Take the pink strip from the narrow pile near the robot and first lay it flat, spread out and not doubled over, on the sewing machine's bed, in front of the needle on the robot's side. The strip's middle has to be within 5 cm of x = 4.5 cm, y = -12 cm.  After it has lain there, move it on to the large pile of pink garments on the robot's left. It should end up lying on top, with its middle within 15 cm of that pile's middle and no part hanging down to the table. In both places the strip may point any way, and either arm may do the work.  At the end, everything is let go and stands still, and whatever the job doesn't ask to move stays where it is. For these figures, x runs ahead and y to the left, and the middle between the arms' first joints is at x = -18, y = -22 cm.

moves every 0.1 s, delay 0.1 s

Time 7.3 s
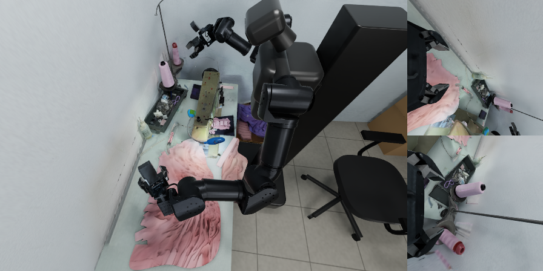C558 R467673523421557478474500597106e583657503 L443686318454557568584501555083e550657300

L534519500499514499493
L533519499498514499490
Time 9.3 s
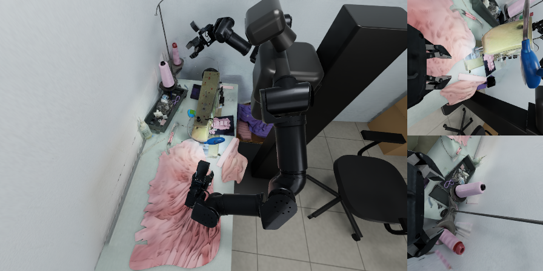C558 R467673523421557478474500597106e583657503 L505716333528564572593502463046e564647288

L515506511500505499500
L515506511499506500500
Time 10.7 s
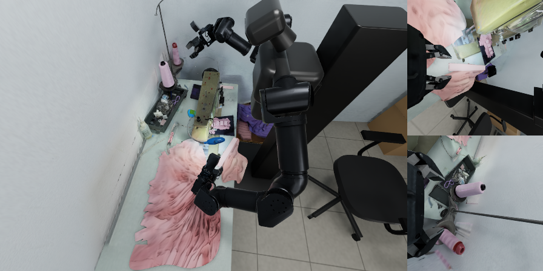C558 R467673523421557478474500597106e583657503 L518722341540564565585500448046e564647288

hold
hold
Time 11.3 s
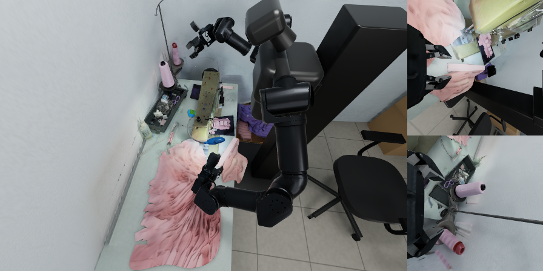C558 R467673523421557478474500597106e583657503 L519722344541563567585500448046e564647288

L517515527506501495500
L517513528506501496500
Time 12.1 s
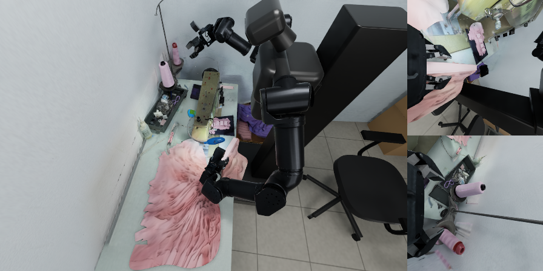C558 R467673523421557478474500597106e583657503 L529730360545553572585501447046e567656297

L506502508
L505504506
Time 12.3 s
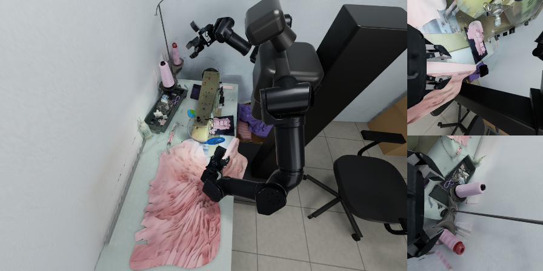C558 R467673523421557478474500597106e583657503 L530730362545553572585501447046e568656297

L504506505
L504507504
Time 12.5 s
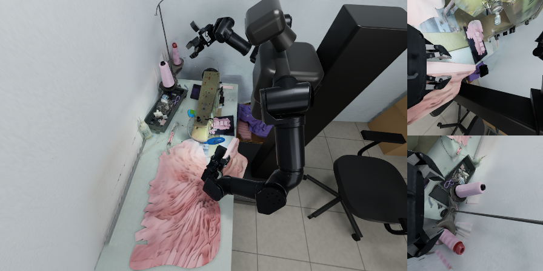C558 R467673523421557478474500597106e583657503 L531731363545553572585501447046e568656298

L503506504
L502505503
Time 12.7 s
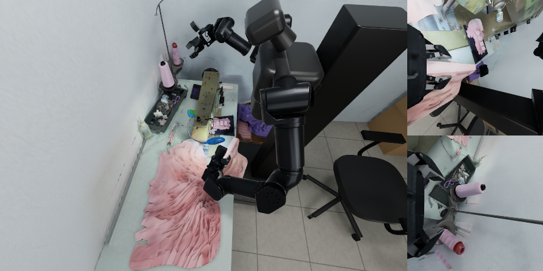C558 R467673523421557478474500597106e583657503 L531732364545553572585501447046e568657298

L501503502500500499468
L501502501500500499468
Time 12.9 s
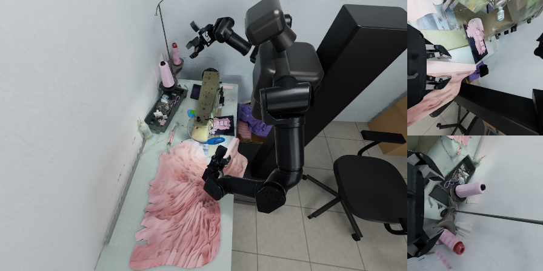C558 R467673523421557478474500597106e583657503 L532733364545553572584501447042e568657299

L500501501500500500477
L500501500500500500482
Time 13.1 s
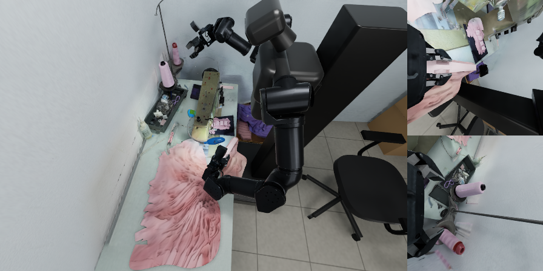C558 R467673523421557478474500597106e583657503 L532733364545553572584500446032e568657299

L500501500500500500482
L500501500500500500482
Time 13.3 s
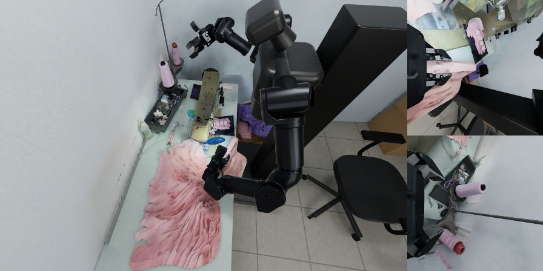C558 R467673523421557478474500597106e583657503 L532733364545553572584500446032e568658299

hold
hold
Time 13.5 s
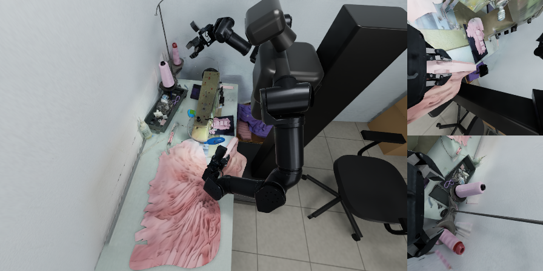C558 R467673523421557478474500597106e583657503 L532733364545553572584500446032e568658299

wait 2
L496495501500496500490
L491489501500492500490
L490490500500487500490
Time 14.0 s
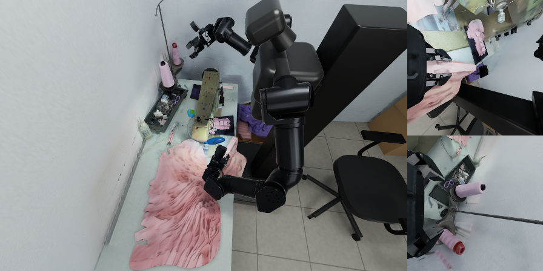C558 R467673523421557478474500597106e583657503 L530732365543553573586500450032e569657299

L490495499500484500490
L493499499500482499490
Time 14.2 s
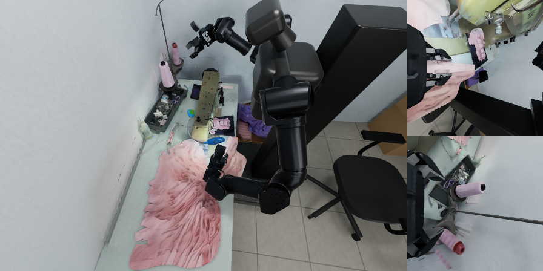C558 R467673523421557478474500597106e583657503 L528731365535553577591501459032e572656297

L492499500500482499490
L493499501500482499490
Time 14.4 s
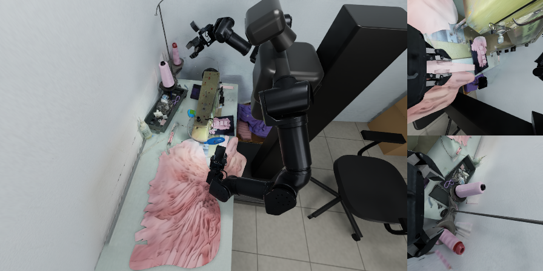C558 R467673523421557478474500597106e583657503 L526731365524553581596500471032e576654297

L492498502501482500490
L491500503501482500490
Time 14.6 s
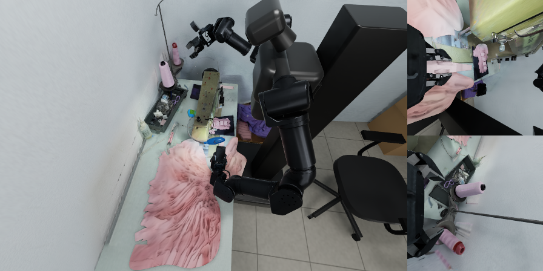C558 R467673523421557478474500597106e583657503 L523731365514553583599500484032e580654297

L488502504500482499490
L487504504500489499490
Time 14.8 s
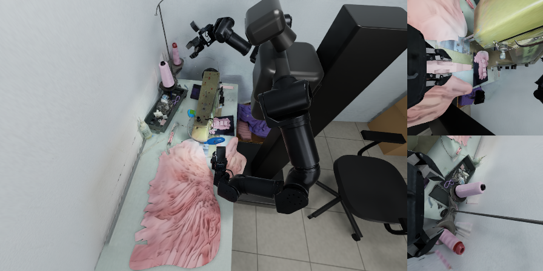C558 R467673523421557478474500597106e583657503 L521731366503553585600500497032e584653298

L488505504501495500490
L487506503
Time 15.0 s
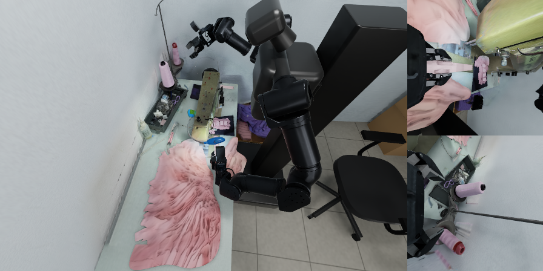C558 R467673523421557478474500597106e583657503 L519732367498553585600500503032e586654300

L490504504500498501490
L491503503
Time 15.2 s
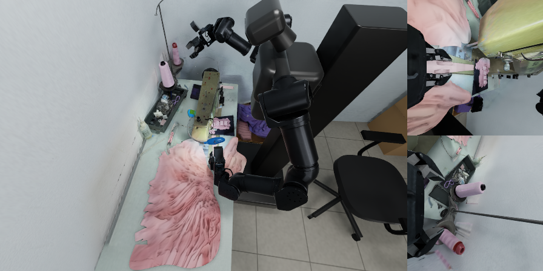C558 R467673523421557478474500597106e583657503 L517734367496553585600500505032e584656301

L495502502
L496503501
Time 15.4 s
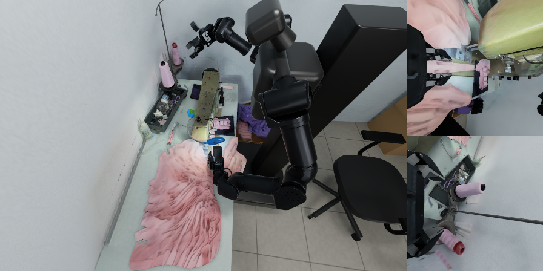C558 R467673523421557478474500597106e583657503 L515734368495553584600501506032e584656302

L496504502
L496505502
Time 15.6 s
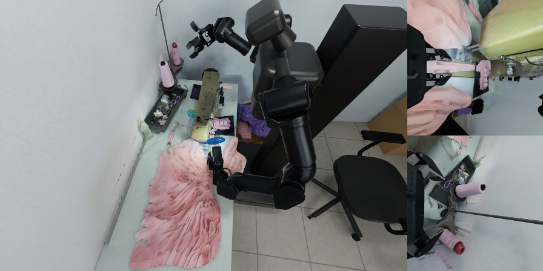C558 R467673523421557478474500597106e583657503 L515735368495554584600500506032e583657302

L496504502
L498502501
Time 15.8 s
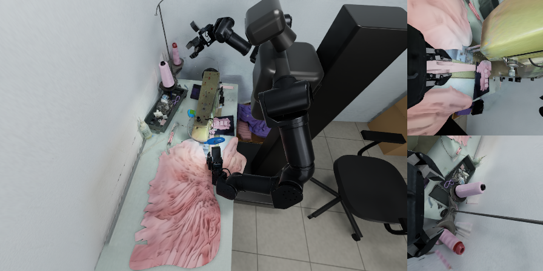C558 R467673523421557478474500597106e583657503 L514737368495554584600500506032e582658303

hold
hold
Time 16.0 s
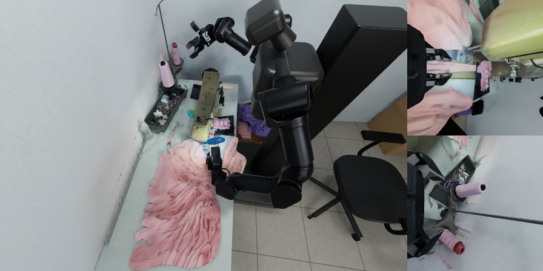C558 R467673523421557478474500597106e583657503 L513737368495553584600501506032e581658303

hold
L500500500501500499518
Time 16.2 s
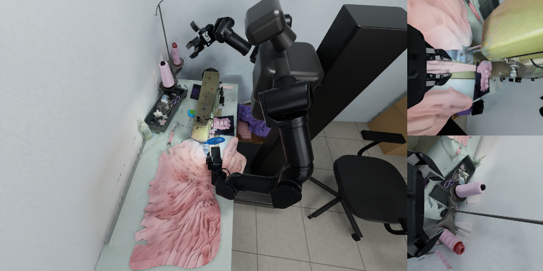C558 R467673523421557478474500597106e583657503 L513737368495553584600501506032e581658303

L500500500501500499518
L500500500500500500515
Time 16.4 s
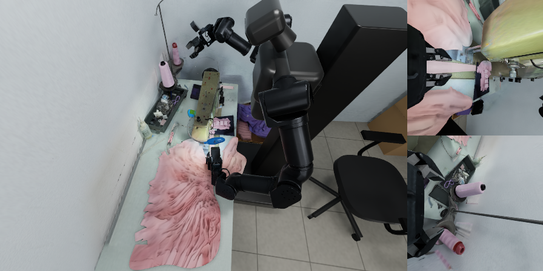C558 R467673523421557478474500597106e583657503 L513737368495553585600500506034e581658303

L500499501500500500505
hold
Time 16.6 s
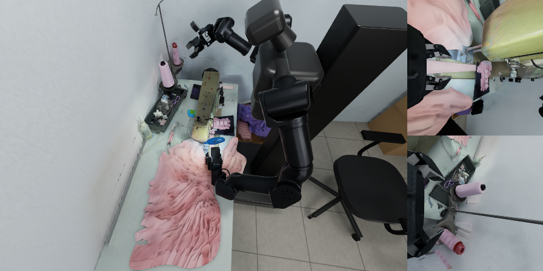C558 R467673523421557478474500597106e583657503 L513737368495553585600500506048e581658303

hold
hold
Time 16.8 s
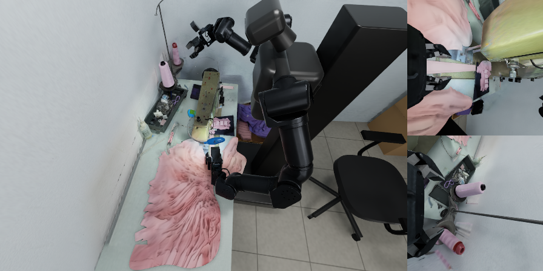C558 R467673523421557478474500597106e583657503 L513737368495553585600500506049e581658303

L501493492499500500500
L501487484498500500500
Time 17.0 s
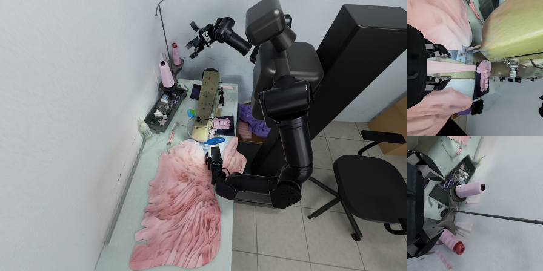C558 R467673523421557478474500597106e583657503 L513736368495553585600500506049e582658303

L501489477495500500500
L501494479494500500500
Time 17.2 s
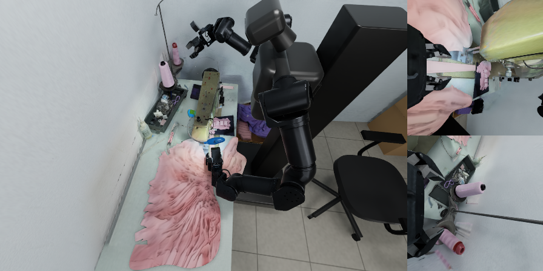C558 R467673523421557478474500597106e583657503 L513734366495554584600500506049e582656301

L501496483495500500500
L501498486496500500500
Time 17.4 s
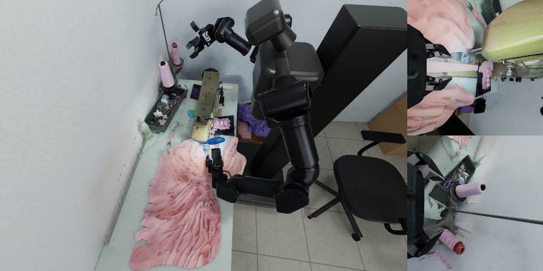C558 R467673523421557478474500597106e583657503 L514733361495557582600500506049e584654299

L500499492
L500499493498500500500
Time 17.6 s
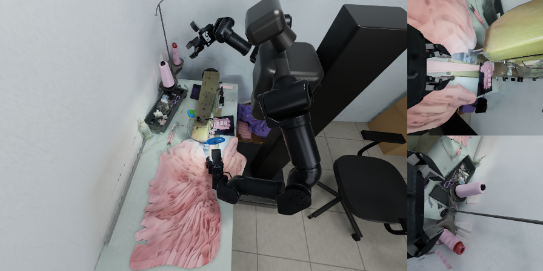C558 R467673523421557478474500597106e583657503 L514732359495559580600500506049e584652297

L500499492497500500500
L500499491497500500500
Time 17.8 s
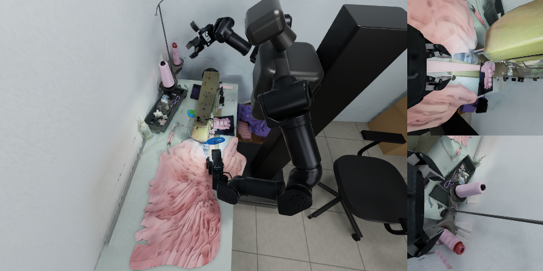C558 R467673523421557478474500597106e583657503 L514732357495560580600500506049e584652296

L499498492497500500500
L499498491
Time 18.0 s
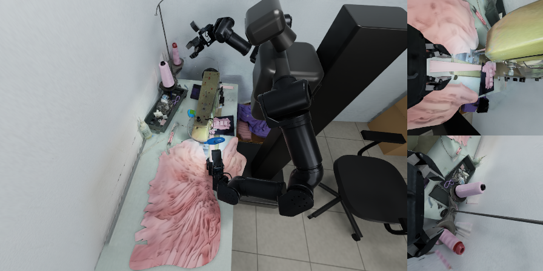C558 R467673523421557478474500597106e583657503 L514732356496562578600499506049e585651296

L500498492497501501500
L500499495
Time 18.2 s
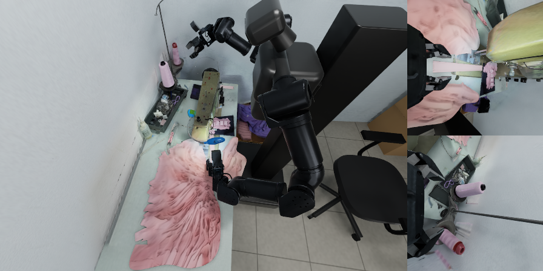C558 R467673523421557478474500597106e583657503 L514732354496563577600500506049e585650295

hold
hold
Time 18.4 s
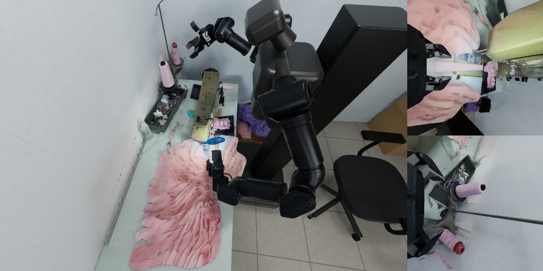C558 R467673523421557478474500597106e583657503 L514731354496564577600500505049e585649294

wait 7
L500505505
L499508509501501500500
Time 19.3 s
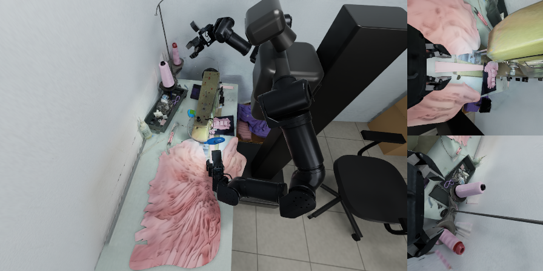C558 R467673523421557478474500597106e583657503 L514732354496564576600500505049e585650294

L500509510
L499507508
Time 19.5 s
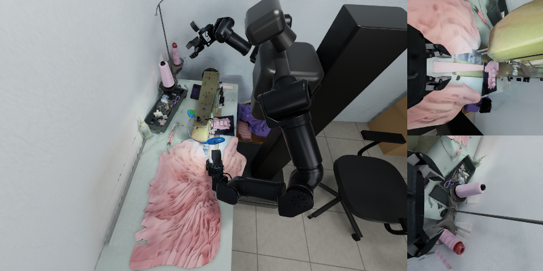C558 R467673523421557478474500597106e583657503 L514733355496564577600500505049e584651295

L500507506
L500507504
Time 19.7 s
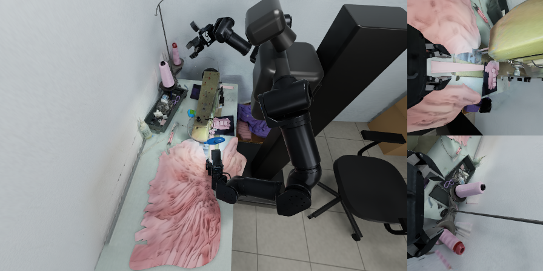C558 R467673523421557478474500597106e583657503 L514735356496564577600500504049e583652296

L500507503
L500507503
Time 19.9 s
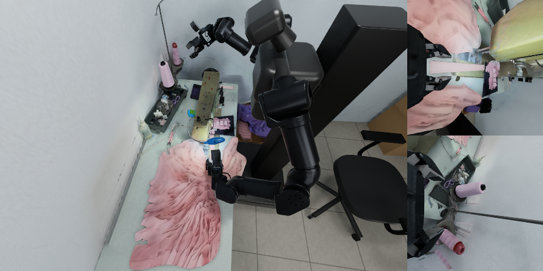C558 R467673523421557478474500597106e583657503 L514736357496564577600500504049e583653297

L500506503
L500503502500501500464
